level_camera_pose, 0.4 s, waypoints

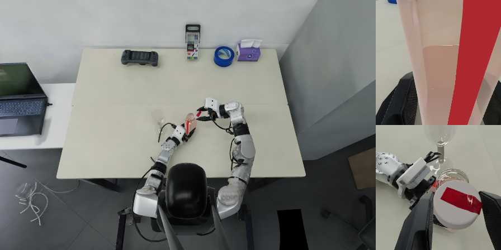R 66 883 434, -85 52 7, 9 1 100, 38. L 32 1027 439, 65 15 74, 75 0 -66, 43. Camera 1067, 2 92 40, 100 -2 0
R516721359415552507509501600038 L508757360565515574575500434043

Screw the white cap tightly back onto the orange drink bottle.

R508722359414551508510501600000 L508757360565515574575500434000
